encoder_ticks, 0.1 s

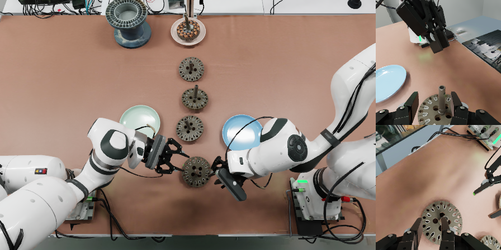R joints -34 49 104 -160 -87 151 6, 8 -77 199, -10 51 -86, 71 64 30, 32. L joints 0 -38 -80 -163 -133 117 139, 66 38 181, -24 -83 -50, -92 36 -15, 51. Camera -93 25 1043, 34 0 -94, 0 -100 0
1664,2605,3227,223,1062,3769,2115,32,2045,1616,1136,193,539,3385,3630,51

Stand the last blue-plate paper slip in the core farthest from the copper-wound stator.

1664,2605,3226,223,1062,3769,2115,32,2046,1612,1135,194,539,3385,3627,50
